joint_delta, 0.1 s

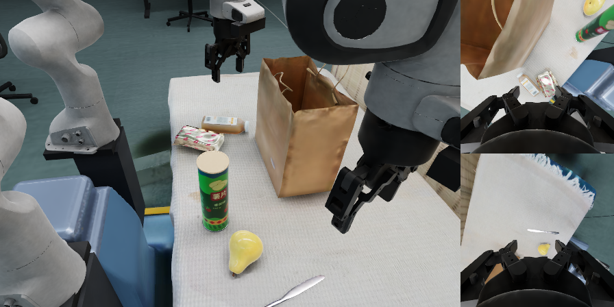R joints -1 0 -11 -116 0 116 5, 538 -371 318, -1 0 -100, -89 -45 1, 85. L joints -30 -17 18 -143 7 127 -9, 425 163 254, -1 1 -100, -79 -61 0, 80. Camera 330 -603 636, 10 75 -65, 99 -13 0

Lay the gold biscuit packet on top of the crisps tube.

R500500500500500500500501 L519494492392512604403499
